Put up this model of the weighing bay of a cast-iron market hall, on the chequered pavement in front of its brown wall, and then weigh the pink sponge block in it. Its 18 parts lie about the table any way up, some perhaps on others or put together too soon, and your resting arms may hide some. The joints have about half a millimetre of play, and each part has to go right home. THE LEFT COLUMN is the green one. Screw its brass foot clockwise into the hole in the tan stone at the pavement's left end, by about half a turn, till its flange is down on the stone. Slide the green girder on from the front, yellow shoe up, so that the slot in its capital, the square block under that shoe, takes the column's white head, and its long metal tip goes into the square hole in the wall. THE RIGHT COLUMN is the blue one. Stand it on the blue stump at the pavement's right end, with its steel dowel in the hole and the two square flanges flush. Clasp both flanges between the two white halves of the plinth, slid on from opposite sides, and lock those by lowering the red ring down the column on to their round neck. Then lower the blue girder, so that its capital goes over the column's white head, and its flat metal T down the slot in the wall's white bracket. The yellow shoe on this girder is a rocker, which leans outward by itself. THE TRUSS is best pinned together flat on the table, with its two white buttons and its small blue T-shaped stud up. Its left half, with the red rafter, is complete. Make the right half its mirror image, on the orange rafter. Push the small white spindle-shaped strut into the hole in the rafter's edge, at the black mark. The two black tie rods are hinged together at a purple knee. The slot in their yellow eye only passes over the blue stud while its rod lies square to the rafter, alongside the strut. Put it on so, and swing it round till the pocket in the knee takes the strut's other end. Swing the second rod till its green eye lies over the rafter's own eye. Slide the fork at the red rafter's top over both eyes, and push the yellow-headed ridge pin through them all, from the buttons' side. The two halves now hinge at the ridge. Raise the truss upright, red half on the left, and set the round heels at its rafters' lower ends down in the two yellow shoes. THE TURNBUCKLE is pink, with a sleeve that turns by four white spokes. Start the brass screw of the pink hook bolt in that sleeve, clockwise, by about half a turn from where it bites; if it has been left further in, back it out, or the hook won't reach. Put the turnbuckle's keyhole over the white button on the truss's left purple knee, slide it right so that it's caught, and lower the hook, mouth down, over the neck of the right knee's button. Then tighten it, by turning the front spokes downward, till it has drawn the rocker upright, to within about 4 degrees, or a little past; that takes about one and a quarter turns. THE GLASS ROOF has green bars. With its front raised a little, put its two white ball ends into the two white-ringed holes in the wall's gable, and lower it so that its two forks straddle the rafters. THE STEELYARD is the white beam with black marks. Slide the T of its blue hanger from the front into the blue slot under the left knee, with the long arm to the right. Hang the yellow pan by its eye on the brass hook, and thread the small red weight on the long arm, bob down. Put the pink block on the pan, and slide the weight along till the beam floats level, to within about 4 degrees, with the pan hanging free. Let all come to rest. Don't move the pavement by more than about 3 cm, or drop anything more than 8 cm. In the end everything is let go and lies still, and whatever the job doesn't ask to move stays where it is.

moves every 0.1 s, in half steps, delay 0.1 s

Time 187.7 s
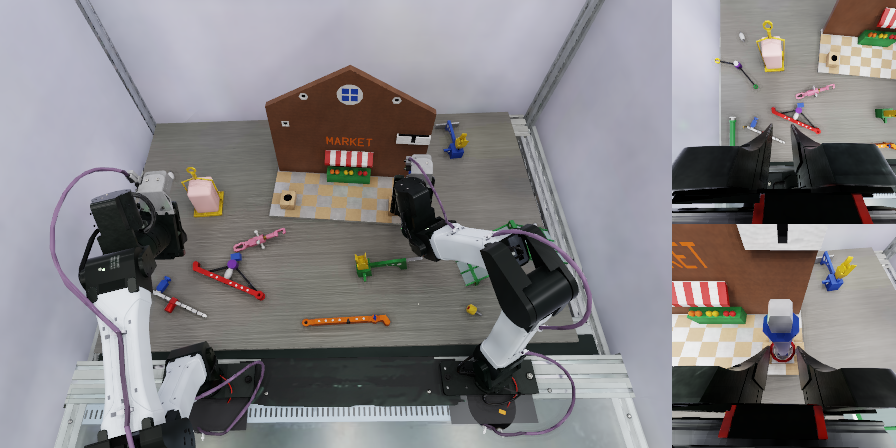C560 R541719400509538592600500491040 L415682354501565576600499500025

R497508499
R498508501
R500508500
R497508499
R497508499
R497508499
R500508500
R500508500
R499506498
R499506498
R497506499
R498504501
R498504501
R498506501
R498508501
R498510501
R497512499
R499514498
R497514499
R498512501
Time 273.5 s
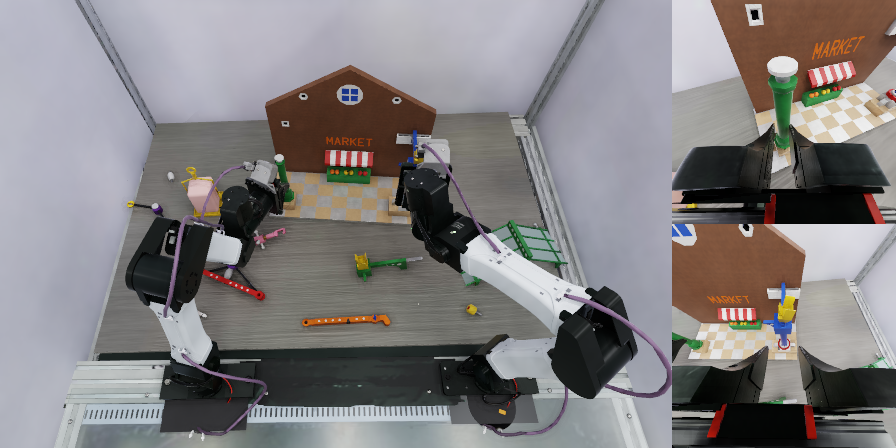C560 R540686386508530595600502491046 L463713408545511589589498455019

L509504495498536507500
L510504497497536505500
L510504497497536505500
L510504497497536505500
L510504497499536504500
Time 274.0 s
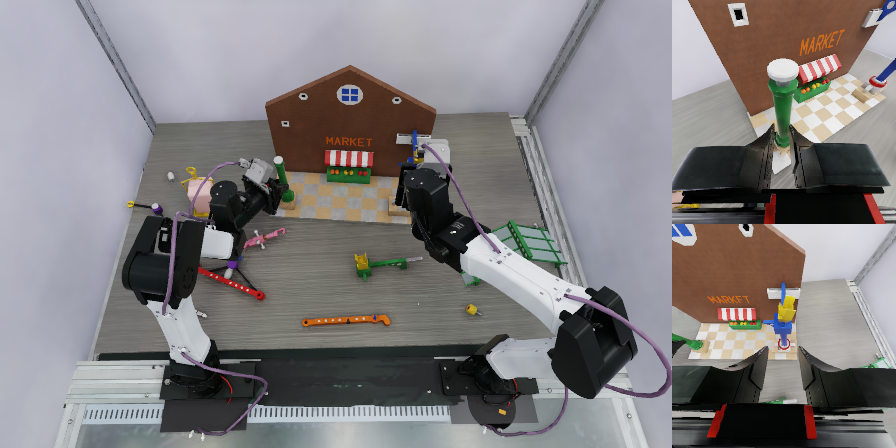C560 R540686386508530595600502491046 L463713408559512580581499441019

L510504497499536504500
L509504495499538504500
L509504495499538504500
L507504496499536504500
L509504495499536504500
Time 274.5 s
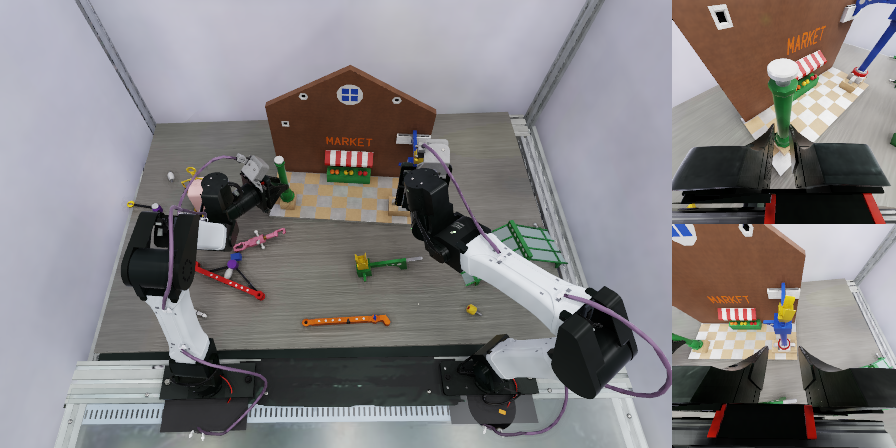C560 R540686386508530595600502491046 L463713408572512568569499427019

L506504494499536504500
L506504494499536504500
L506504494499536503500
L506504494499536503500
L506504492499536503500
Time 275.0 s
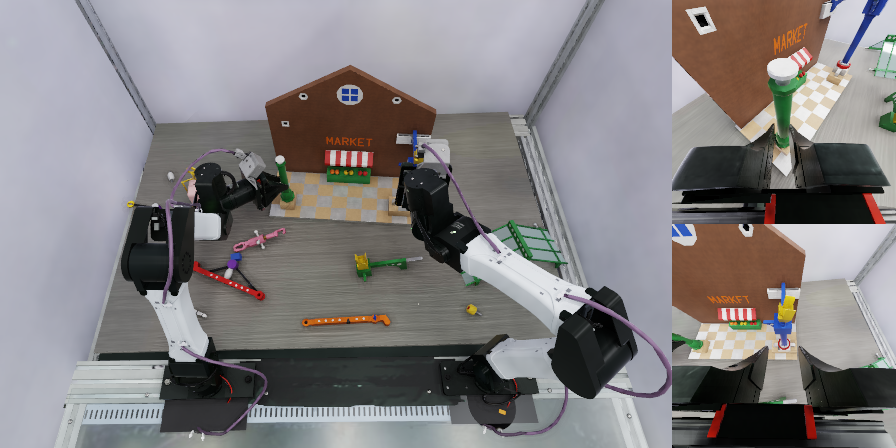C560 R540686386508530595600502491046 L463713408583512555555500417019

L506504492499536503500
L503504491499536503500
L503504491499536503500
L503504489499536503500
L501504489499534503500
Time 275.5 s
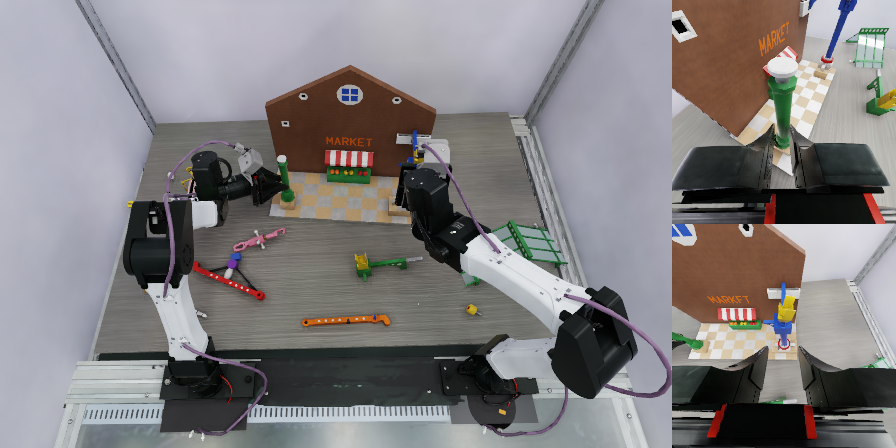C560 R540686386508530595600502491046 L464713408591513539539500408019

L501504489498532501500
L499502490500526500500
L498502488500522500500
L498502488499514498500
L497502490497510499500
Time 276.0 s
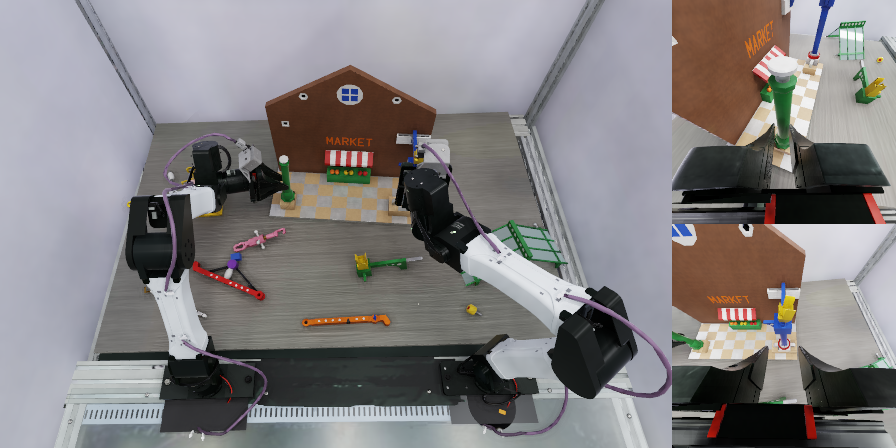C560 R540686386508530595600502491046 L465713407596514525526501403019

L497502490497508497500
L498502492497506497500
L498502492495506497500
L496502493495506497500
L496502493495506497500
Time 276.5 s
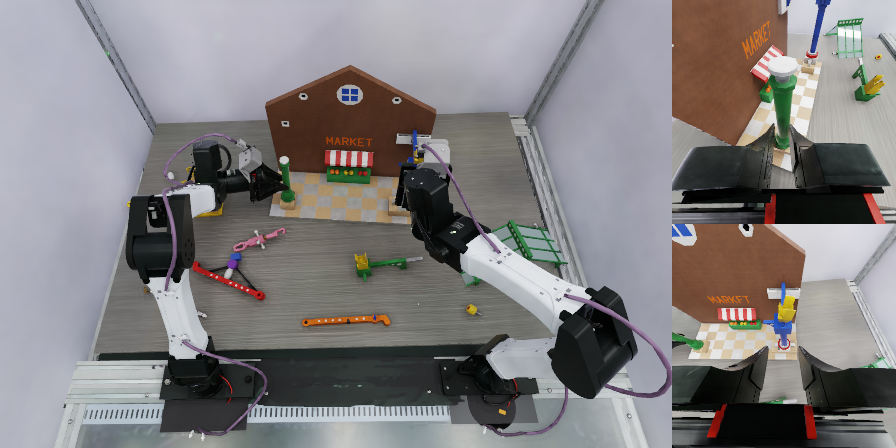C560 R540686386508530595600502491046 L465713407596514524524502403019

L496502493495506497500
L496502493494504496500
L496502495492504496500
L496502495492504496500
L496502495495504497500
L496502495494504496500
L499500498492504496500
L503500503494504496500
L505498509495504497500
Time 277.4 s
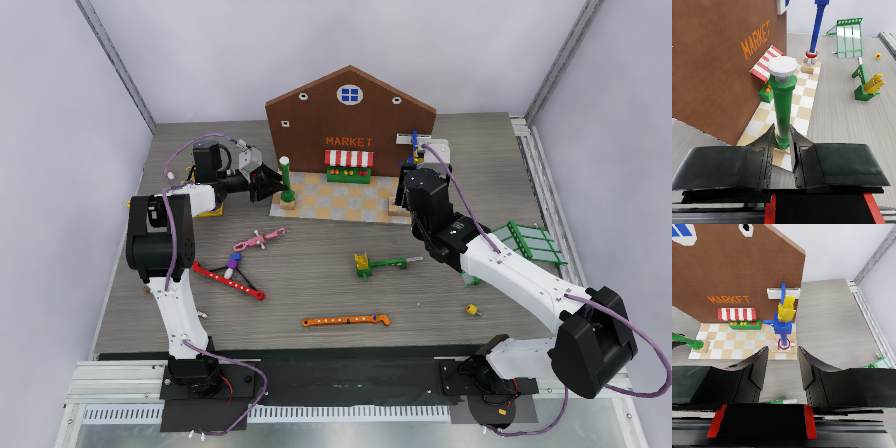C560 R540686386508530595600502491046 L465713407596514524523503403019

L507498510495504497500
L507498508495504497500
L503498510
L501498508
L501498508
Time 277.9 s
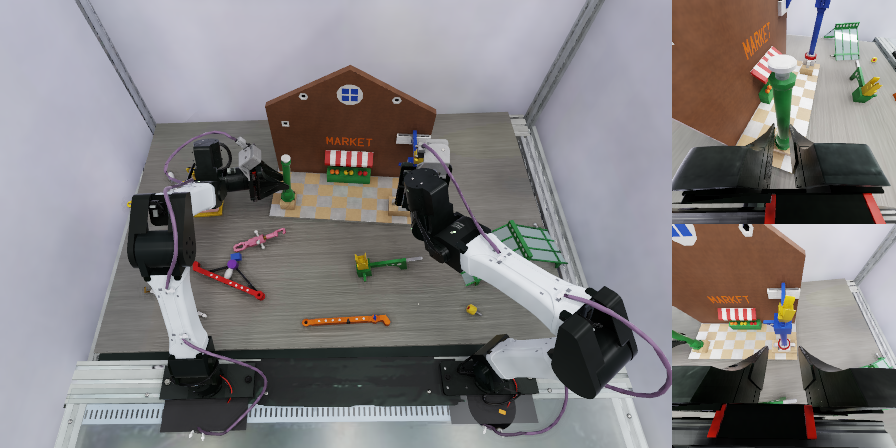C560 R540686386508530595600502491046 L465713408597513522523500403019

L500500506
L500498506
L500498506
L502500506
L502498506
L500500506
L500500506
L500498506
L502498506
L500498506
L500498506
L501500504500500500524
L500500500500500500524
L502500499500500500519
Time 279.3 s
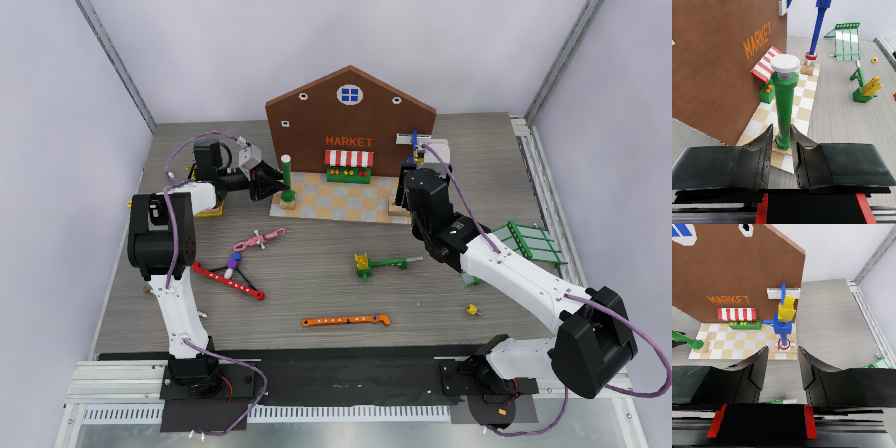C560 R540686386508530595600502491046 L465713408596513523523500403032

L503498495
L502500493
L503500491495504497500
L503500491495504497500
L503500491495504497500
L503500491495504497500
L503500491495504497500
L503500491495504497500
L503500491495504497500
L503500491495504497500
L503500491495504497500
L503500491495504497500
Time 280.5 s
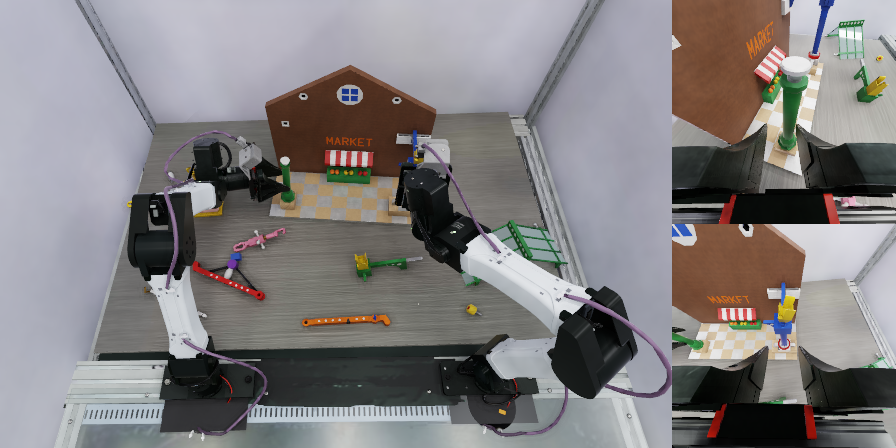C560 R540686386508530595600502491046 L465713409596513524524501403042

L502500493
L501500496
hold
hold
hold
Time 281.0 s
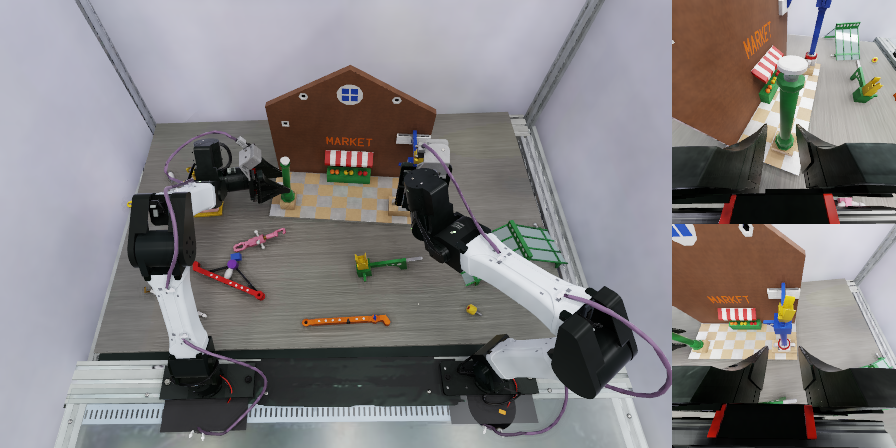C560 R540686386508530595600502491046 L465714408597513522523499403042

hold
L493498498502486499500
L484496495502470499500
L477494495503456501500
L471466507511446503500
L467458509511440501500
L464460505511438501500
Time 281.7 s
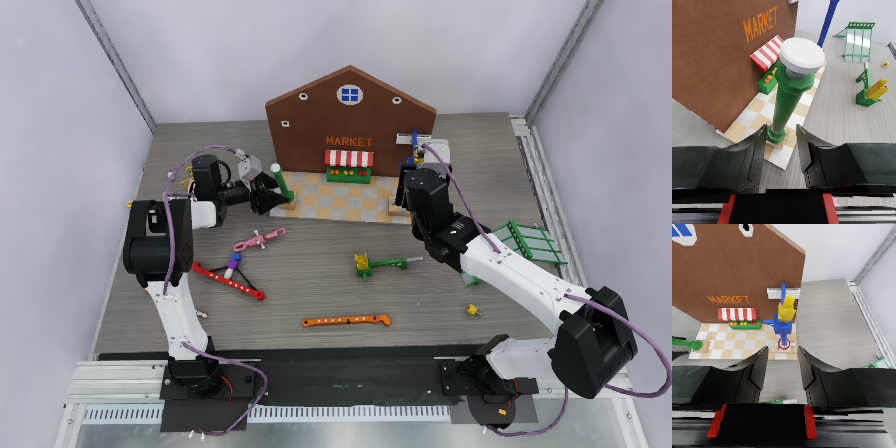C560 R540686386508530595600502491046 L463718403592515536537495407043

L462458500513436500500
L460450498517436501500
L465442501518436503500
L468440504515436501500
L478442509509436503500
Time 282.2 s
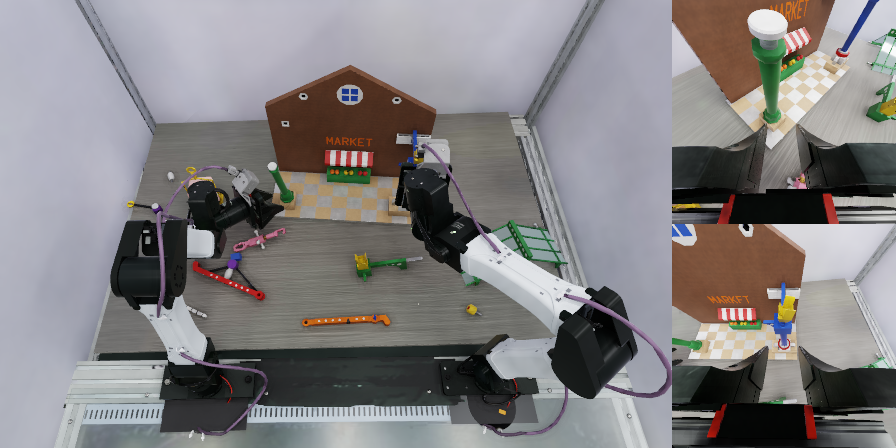C560 R540686386508530595600502491046 L458718397576519562565493424043

L484446509503436503500
L491452511499436503500
L490462507492434502500
L486474502489432504500
L481480500487430504500
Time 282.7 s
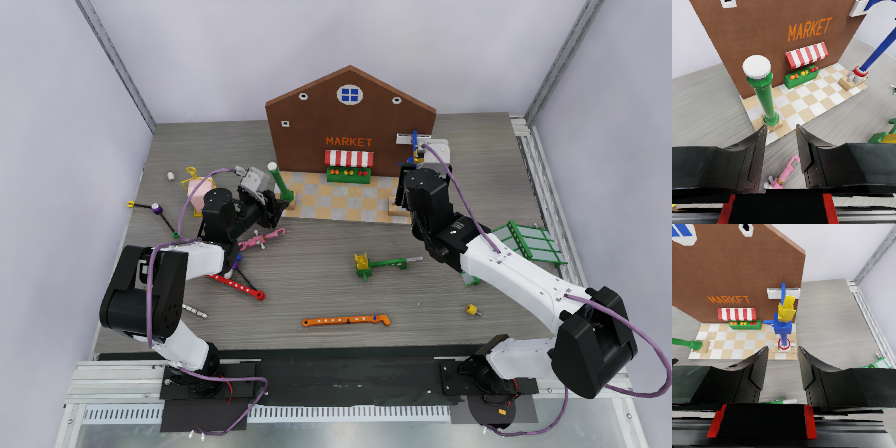C560 R540686386508530595600502491046 L462711395555522580583493445043

L478482497491428505500
L476478497494426506500
L475470502500428506500
L473458507506432506500
L470448512512438505500
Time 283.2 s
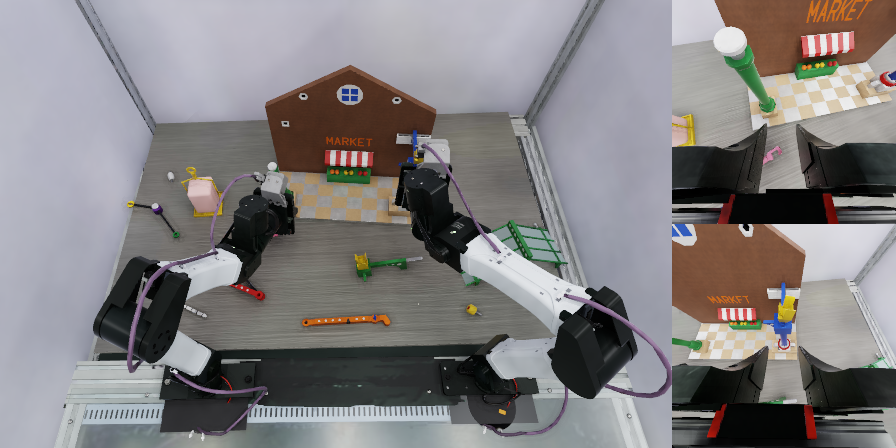C560 R540686386508530595600502491046 L466714391528535589596495472043

L470444512516442503500
L473446509516446503500
L479450507516448503500
L482454508516456503500
L478464509513466502500
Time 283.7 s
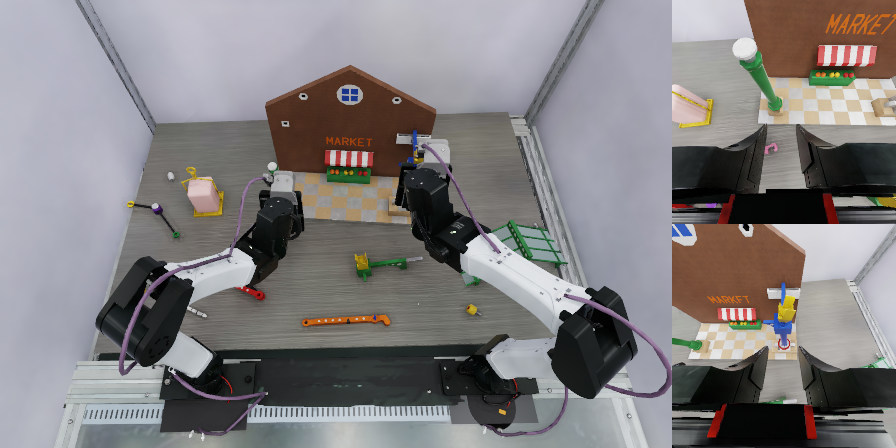C560 R540686386508530595600502491046 L466711390505534594600500495043

L474472510511474501500
L476470512512478498500
L483470512512482498500
L485468513512484498500
L489470512511486496500
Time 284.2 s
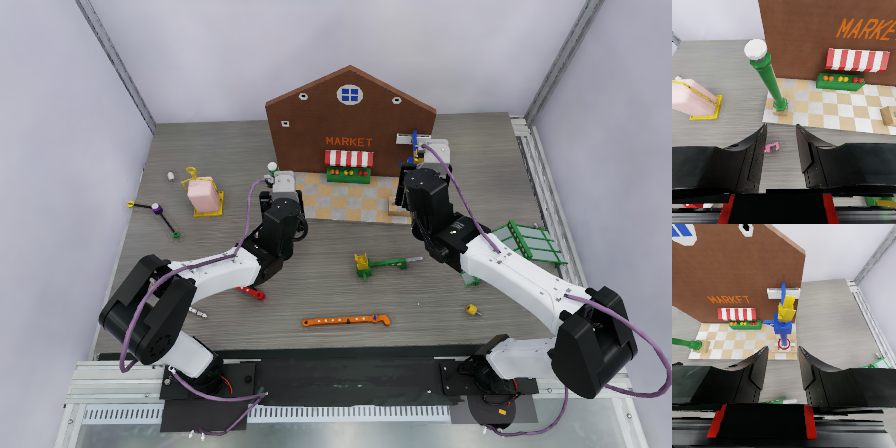C560 R540686386508530595600502491046 L465710390497533594600502503043

L491468511511488496500
L491468511511488496500
L491468511511488496500
L491468511511488496500
L491468511511488496500
L491468511512488498500
L491468511512488498500
L493470511510490497500
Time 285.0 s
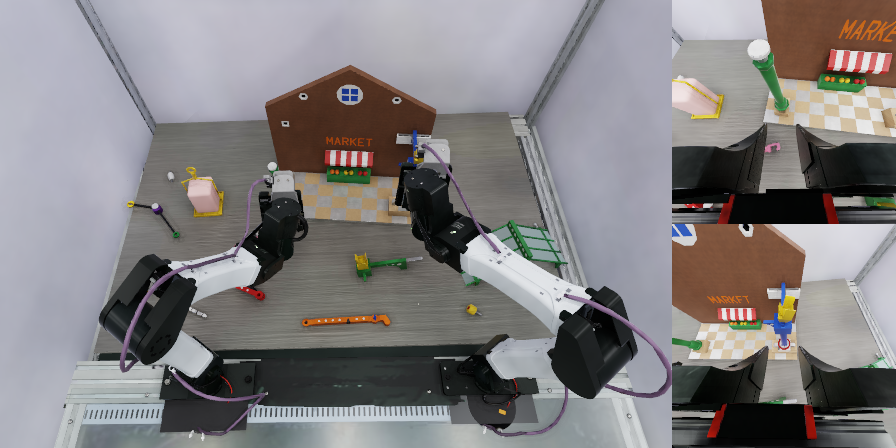C560 R540686386508530595600502491046 L464710390495533594600502504043

L495472510510492497500
L495472510510492497500
L494474508510492497500
L494474508510492497500
L494474508510492497500
L494476508510492497500
L494476508510492497500
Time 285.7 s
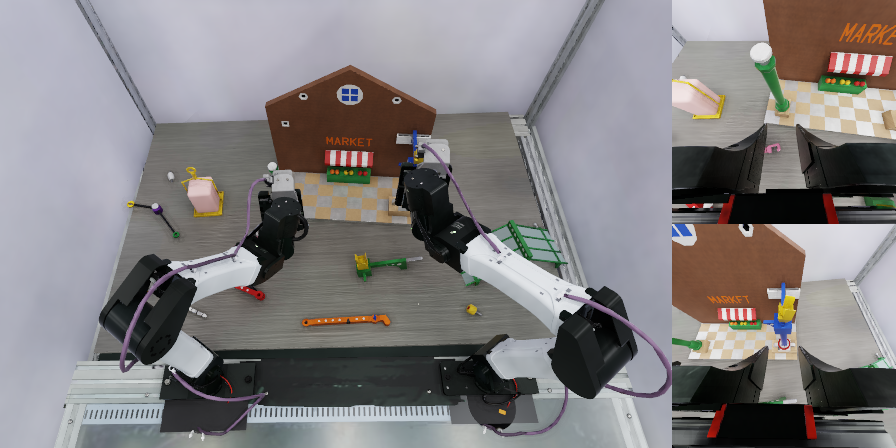C560 R540686386508530595600502491046 L464710390494532594600502505043

L497476509510494497500
L499476509510496497500
L499476509508496498500
L501476508508496498500
L499476509508496498500
L498478507508496498500
L498480507508496498500
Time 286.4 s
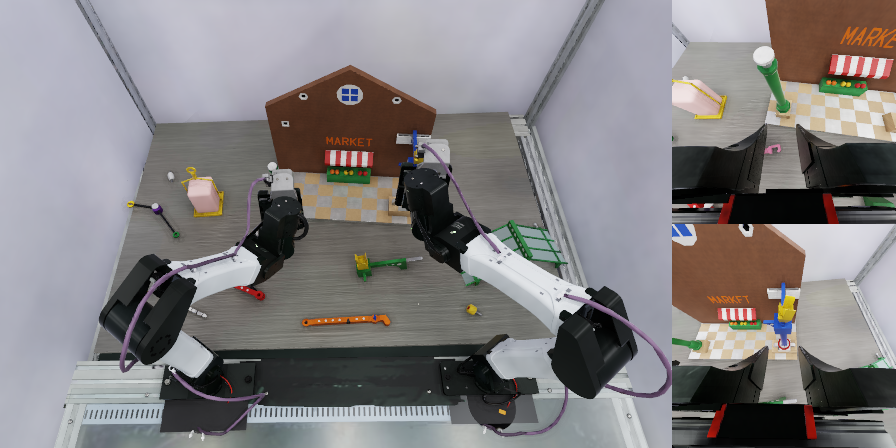C560 R540686386508530595600502491046 L463709390493532595600502506043

L498480507508496498500
L498480507508496498500
L498480507508496498500
L498480507508496498500
L498482507508496498500
L499484504506498498500
L501488504
L501490502
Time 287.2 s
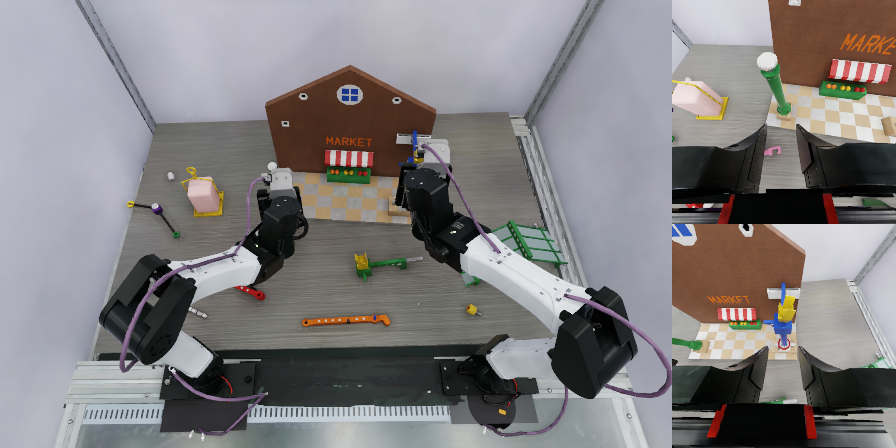C560 R540686386508530595600502491046 L463708391492530595600501508043

L501490502
L501492502
L501492502
L501492502
L501492502
L501492502
L501494502
L500494500
L500494500
L500494500
L500496500
L500496500
L500496500
L500496500
L500496500
L499498498493490492500
L499500496483480487500
L498506492476470483500
L491522486469464481500
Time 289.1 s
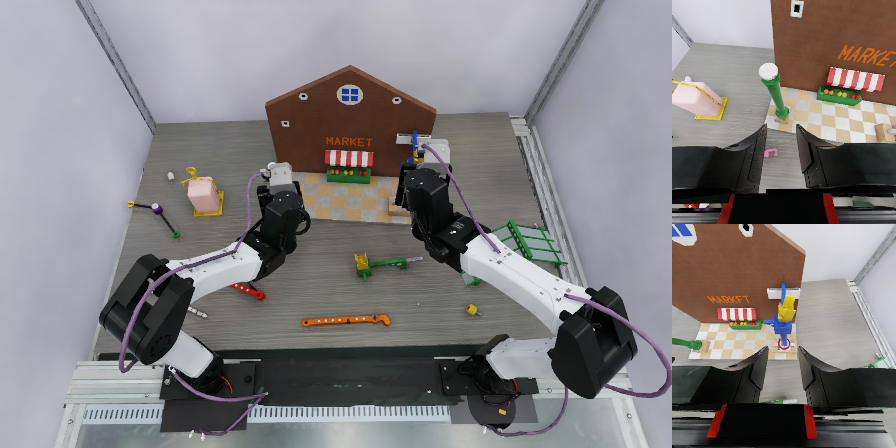C560 R540686386508530595600502491046 L464704392489530595599496512043

L484546476463460484500
L478564469461456489500
L476566466462452493500
L474560464467448496500
L472552465475446500500
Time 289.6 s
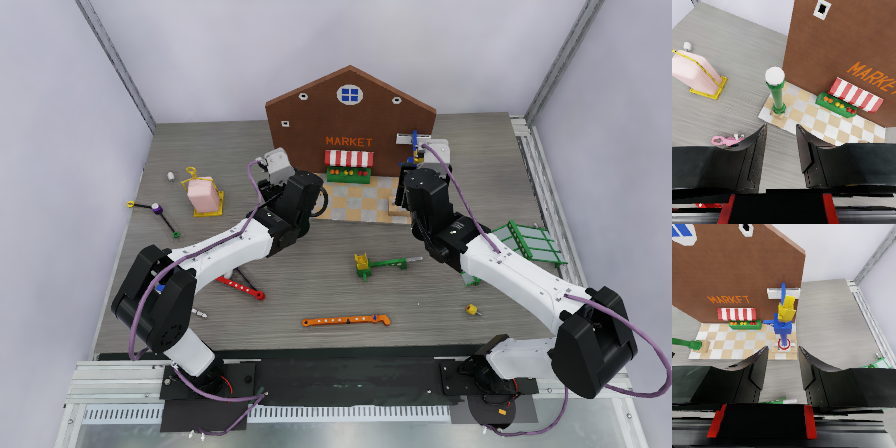C560 R540686386508530595600502491046 L466703393475544586593485535043

L467548462478444503500
L464546459485442507500
L460542460491442511500
L460536460500444519500
L459530463508446525500
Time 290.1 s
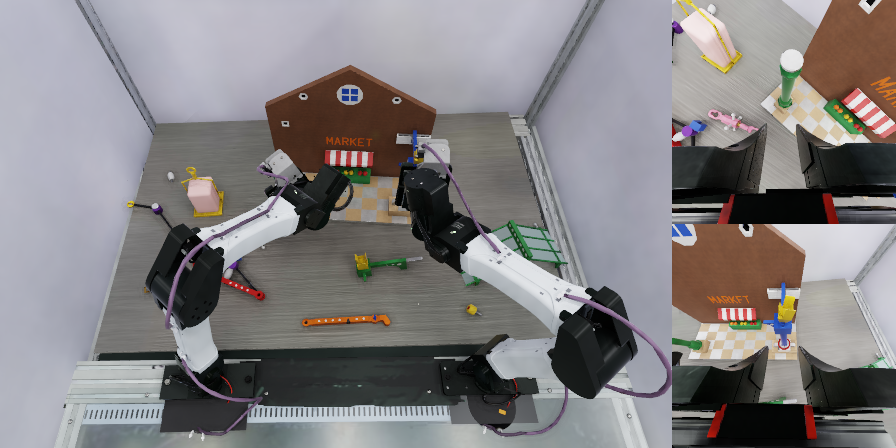C560 R540686386508530595600502491046 L467708392454551572577483561043

L469522474516454531500
L477512486522460537500
L485502505523474539500
L486494515519486538500
L482488514512494536500
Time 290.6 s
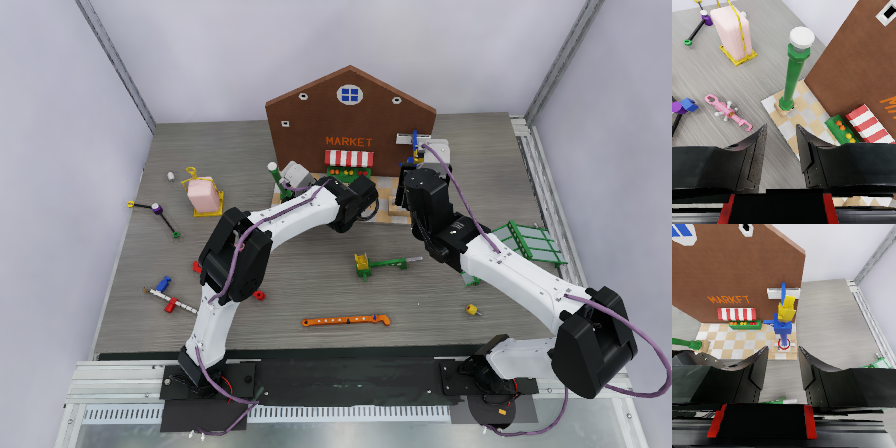C560 R540686386508530595600502491046 L470712393434538565562479576043

L482482516509498533500
L485486511503500530500
L475496506498500528500
L467504502493500525500
L463506503493500523500
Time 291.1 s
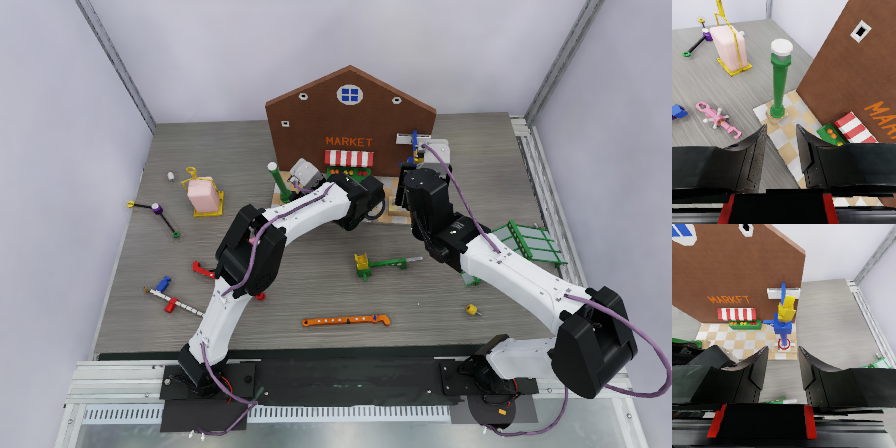C560 R540686386508530595600502491046 L472710398431528566562476575043

L463510503492500521500
L457510503490500522500
L453506505492498520500
L458498501493498519500
L465490496495498516500
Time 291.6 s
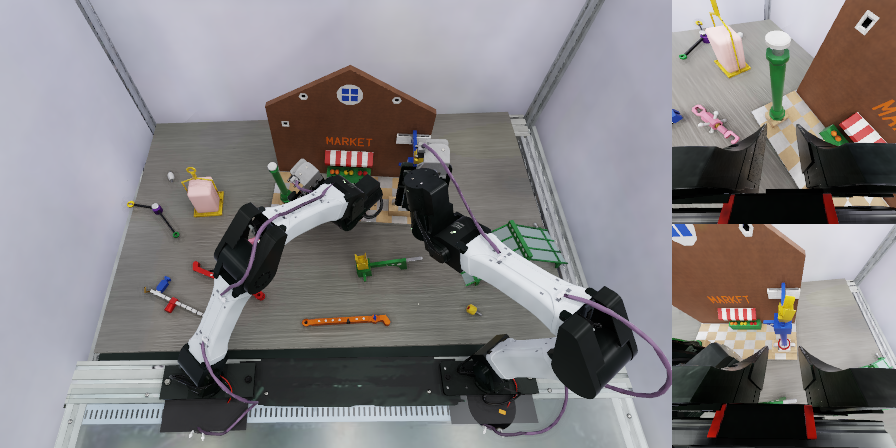C560 R540686386508530595600502491046 L470713400430526567563479574043

L468484493495500516500
L469486489495500516500
L467486490495498516500
L467484490495498516500
L469482489495498516500
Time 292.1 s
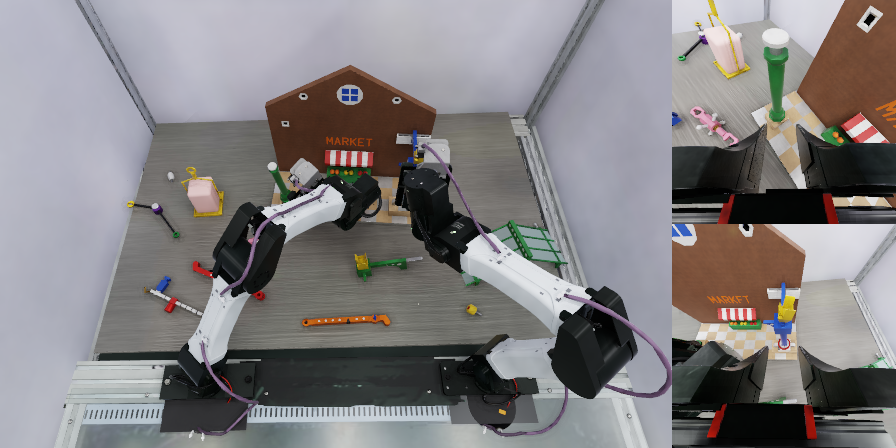C560 R540686386508530595600502491046 L470713401430526567564480574043

L469482489494498514500
L469482489494498514500
L469482489496498514500
L469482489496498514500
L469482489496498514500
L469482489494498514500
L469482487494498514500
L469484487494498514500
L469482489494498514500
L469482489494498514500
L469482489494498514500
L469482489494498514500
L469482489494498514500
L471484488496498514500
L475490489495498512500
L482496491497498509500
L489502493496500506500
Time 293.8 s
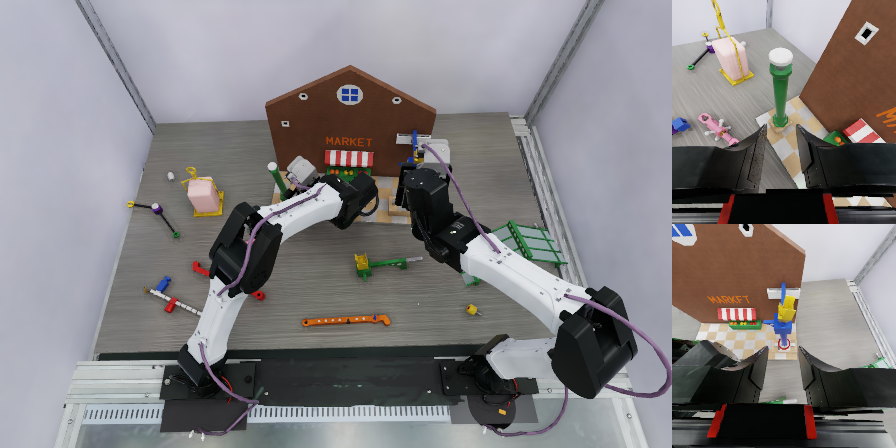C560 R540686386508530595600502491046 L467711400429523566564482575043

L492504494
L494504496
L497504499
L497504499
L497502499
L488506508
L480508517
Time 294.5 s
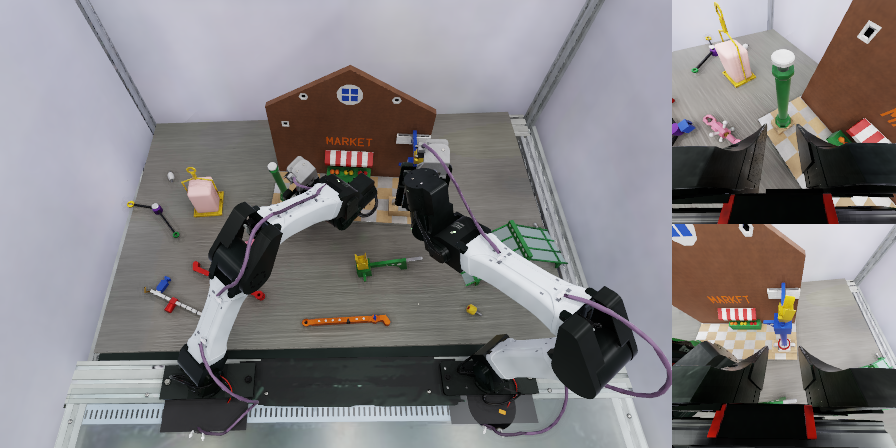C560 R540686386508530595600502491046 L466711399429523566565485575043

L474510523499498503500
L475508527
L488506521
L492508515
L497504516
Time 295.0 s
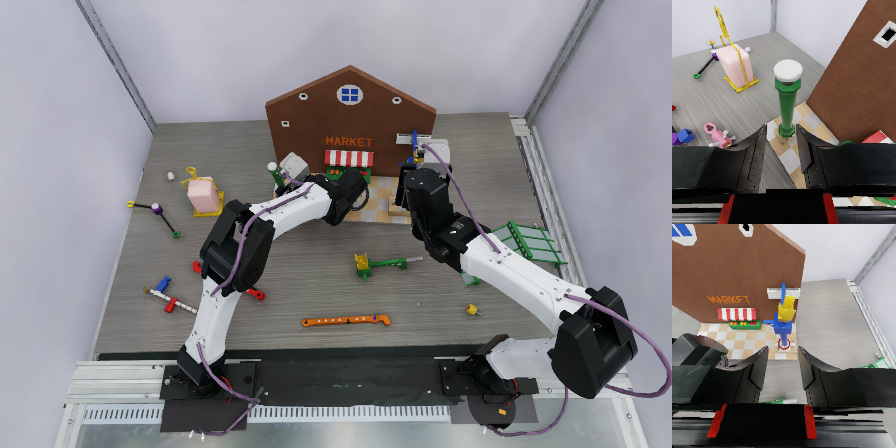C560 R540686386508530595600502491046 L461712402427523565564488576043

L498504513
L494504513
L492506513
L490508514
L490506516
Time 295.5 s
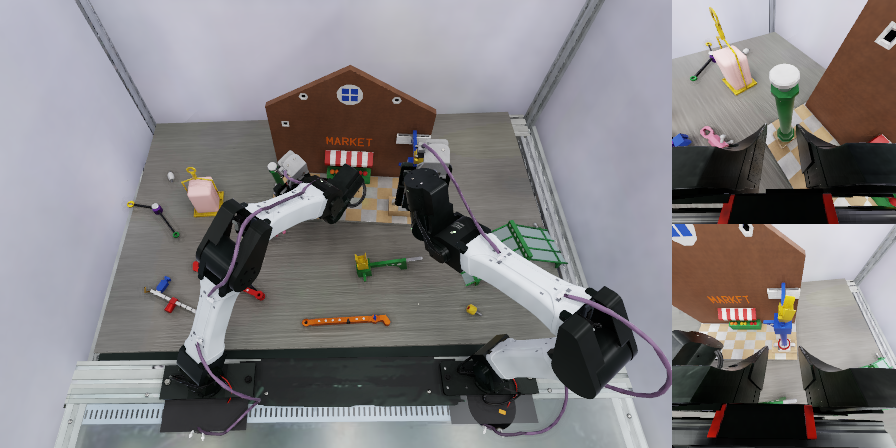C560 R540686386508530595600502491046 L460713404427522565564488576043

L495504512
L501504508
L504504505
L505506503
L503506501
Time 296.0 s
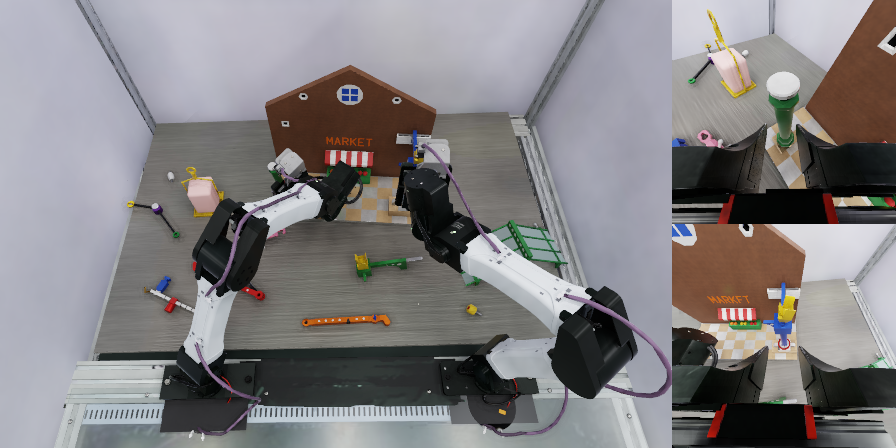C560 R540686386508530595600502491046 L458713406427522565564488576043

L503506501
L503506501
L503506501
L503506501
L503506501
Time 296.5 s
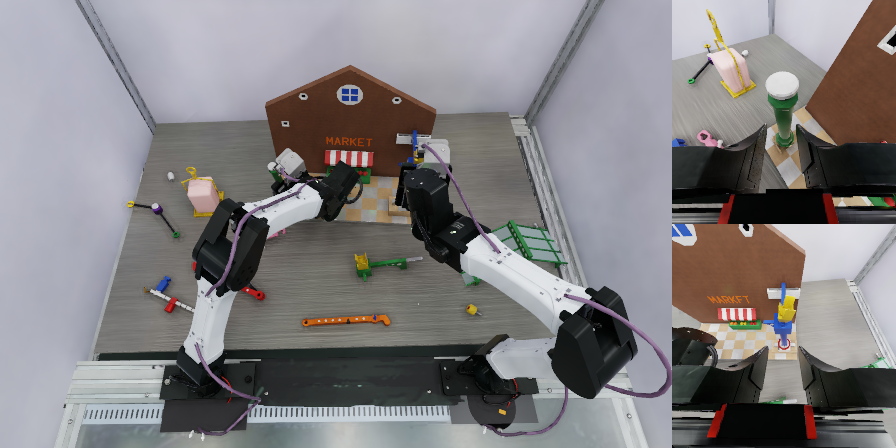C560 R540686386508530595600502491046 L458713406427522565564488576043

L502506499
L502504499
L502504499
hold
hold
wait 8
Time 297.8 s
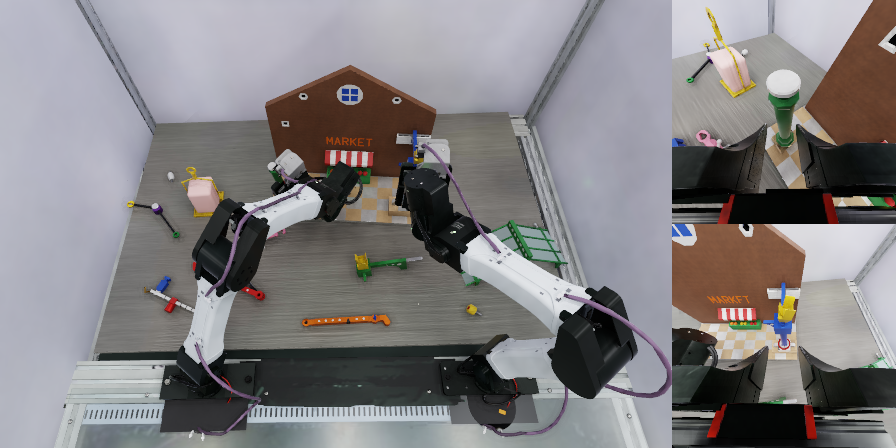C560 R540686386508530595600502491046 L458713406428522565564487576043

hold
hold
hold
L500500500500500500495
L500500500500500500495
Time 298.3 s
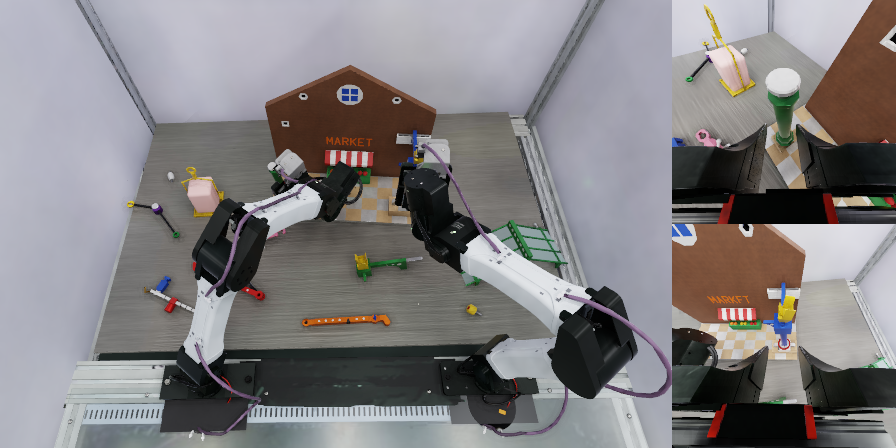C560 R540686386508530595600502491046 L458713406428523565564487575042

L500500500500500500493
L500500500500500500493
L500500500500500500493
L500500500500500500493
L500500500500500500493
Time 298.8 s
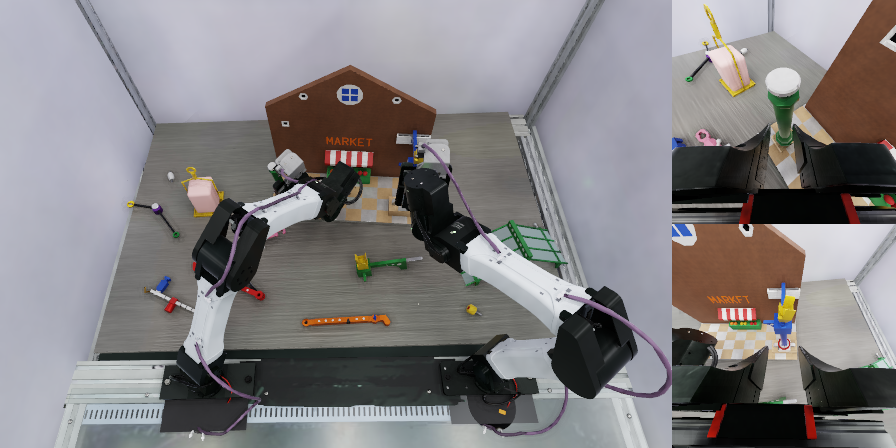C560 R540686386508530595600502491046 L458713406428523565564487575031

L500500500500500500493
L500500500500500500493
L500500500500500500493
L500500500500500500493
L500500500500500500493
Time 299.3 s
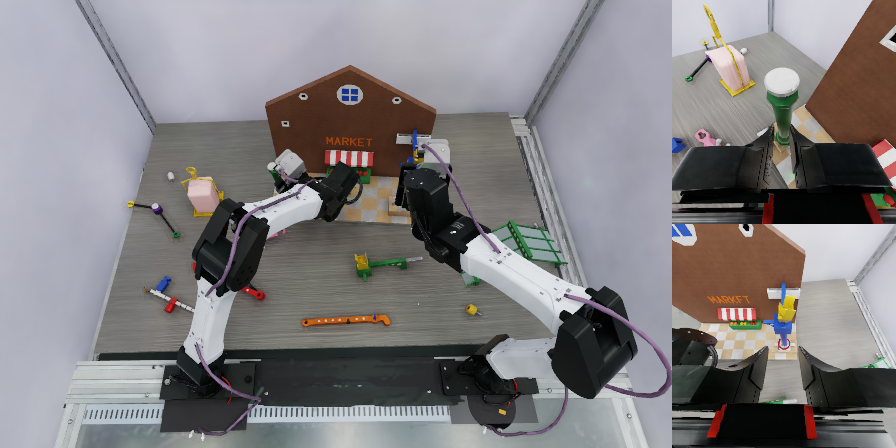C560 R540686386508530595600502491046 L459713406428523566564487575019

L500500500500500500493
L497500499499500503495
L497500499499500503495
L501500502495500504506
L503500503490500507500
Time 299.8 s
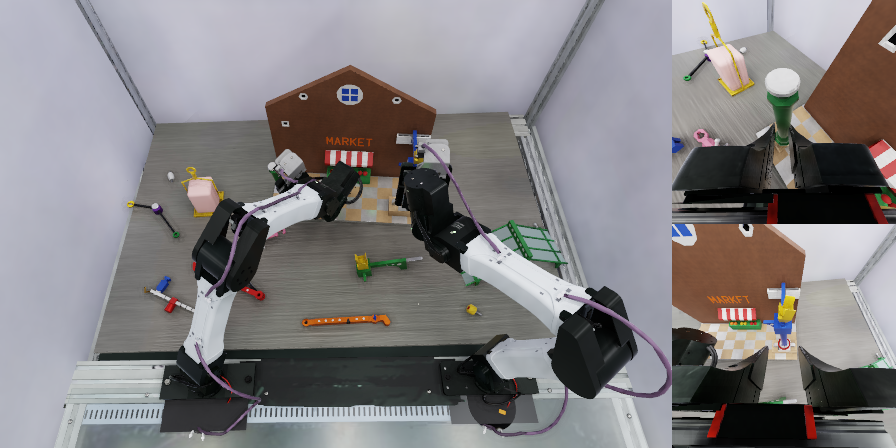C560 R540686386508530595600502491046 L459713406428523566564486575018

L506500506487500511500
L509500510485500513500
L511500509485500518500
L511502509483500518500
L509502508488500516500
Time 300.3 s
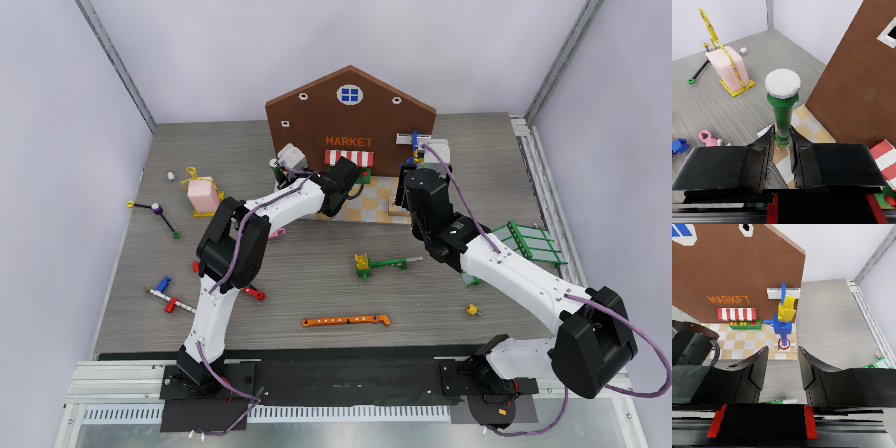C560 R540686386508530595600502491046 L459713407428526564565493576018

L506502504494500513500
L504502501497500509500
L505502503499500509500
L505502503499500509500
L505502503499500509500
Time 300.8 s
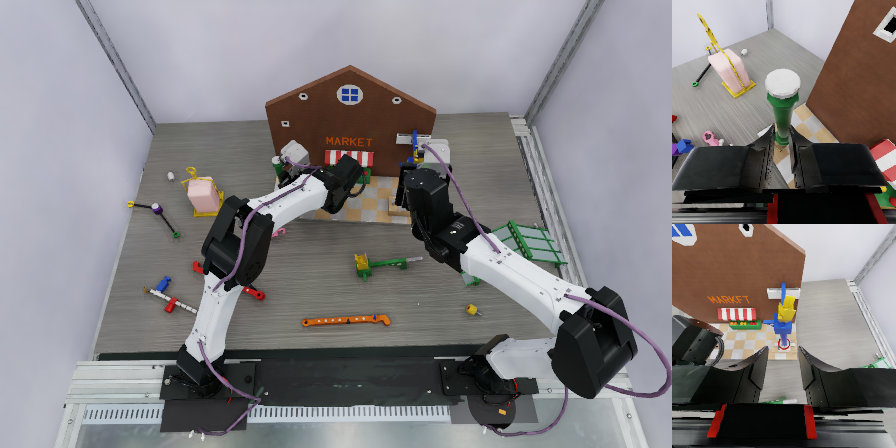C560 R540686386508530595600502491046 L460713408427526563565497576018

L505502503499500509500
L505502503499500509500
L503502503499500509500
L503502503499500509500
L503502503499500509500
L503502503500500506500
L501502504500500506500
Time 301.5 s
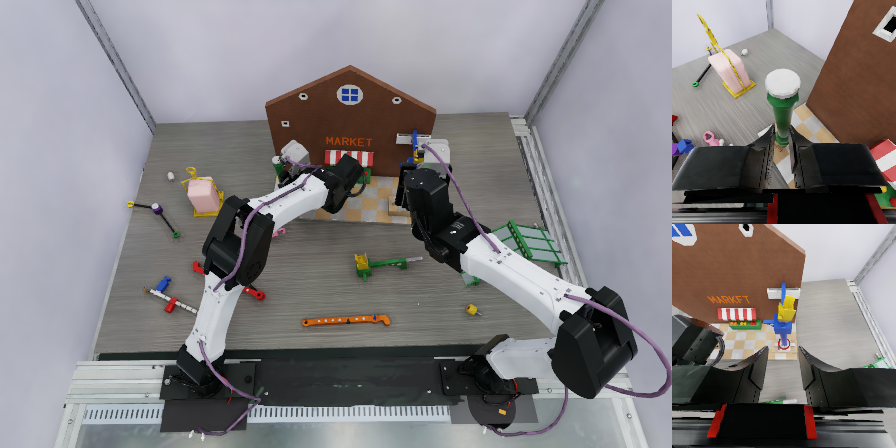C560 R540686386508530595600502491046 L460713408427526563565497576018

L501502504500500506500
L503502503500500506500
L503502501500500506500
L503502503500500506500
L503502503500500506500
L503502503500500506500
L503502503500500506500
L503502503500500506500
L501502504500500506500
L501502502500500506500
L501502502500500506500
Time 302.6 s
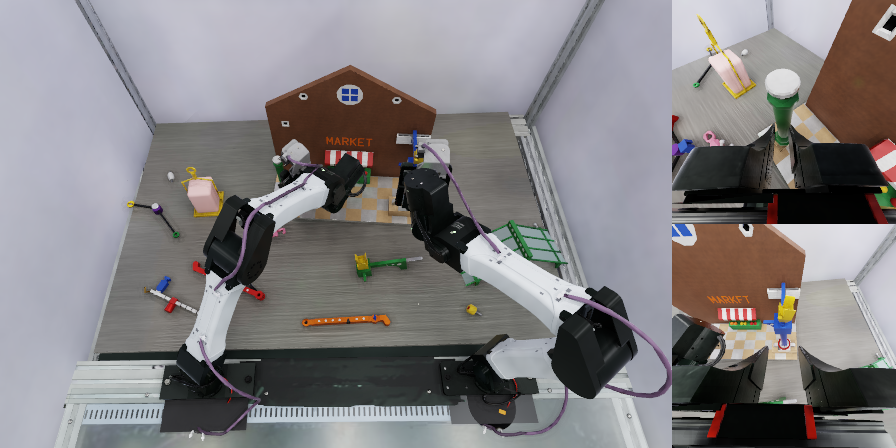C560 R540686386508530595600502491046 L460713408427526563565498576018

L500502500500500506500
L501502502502500506500
L500502500502500506500
L500502500502500506500
L500502500502500506500
L500502500502500506500
L500502500500500506500
L500502500502500506500
L500502500502500506500
L500504500502502506500
L500506500502506506500
L500506500502512506500
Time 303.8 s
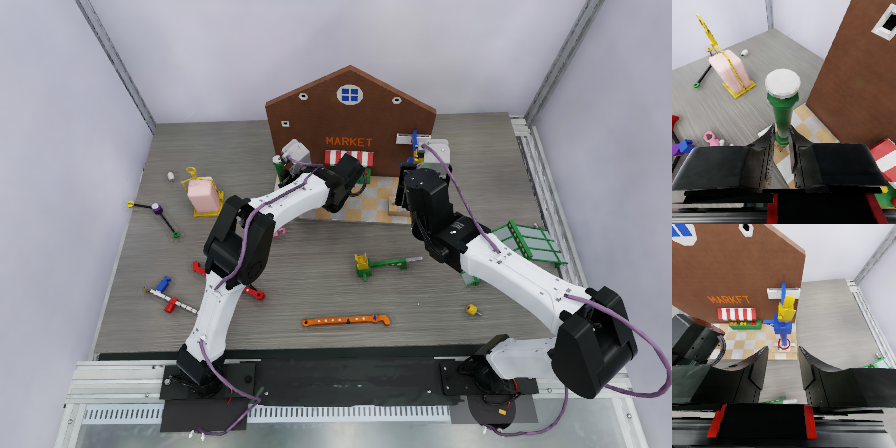C560 R540686386508530595600502491046 L460713408427526563565499576018

L502500499502518506500
L504502501498524501500
L508502504496528501500
L508500506496530499500
L509500508494532502500
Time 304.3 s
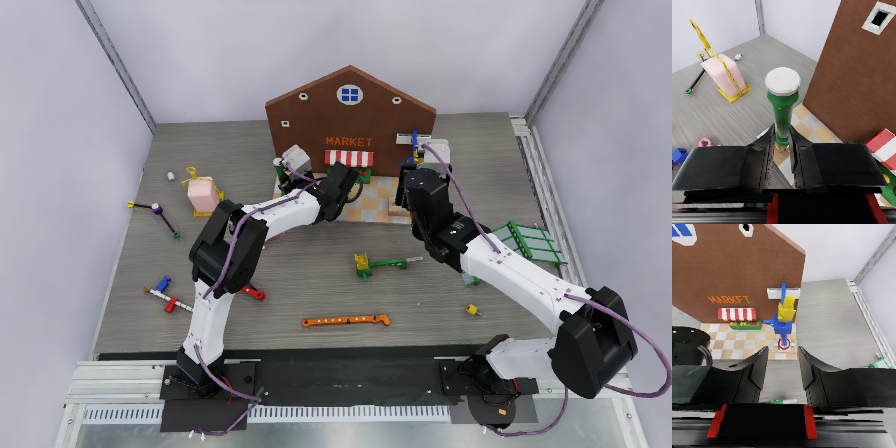C560 R540686386508530595600502491046 L460714408433522571572497570018

L506502506492536502500
L506502506492536502500
L508502506492538502500
L508502506493538504500
L508502504495538504500
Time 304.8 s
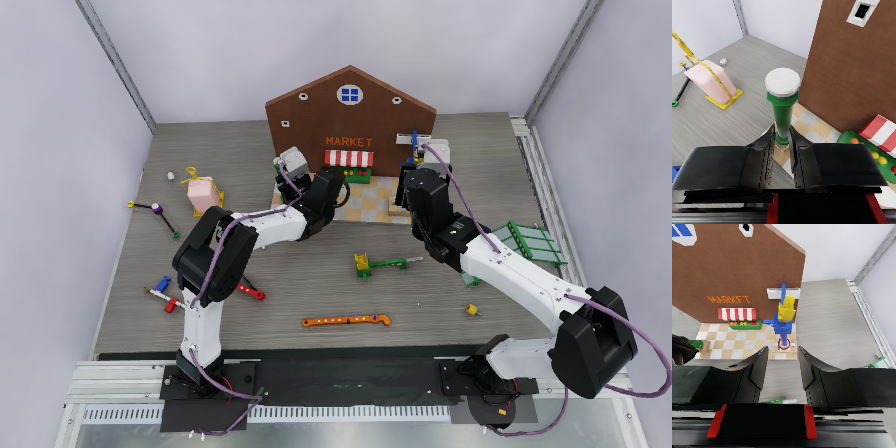C560 R540686386508530595600502491046 L461714408444523580582498558018

L508502504497538503500
L508502504497538503500
L509502503497538503500
L508502504497540503500
L509502501499540503500
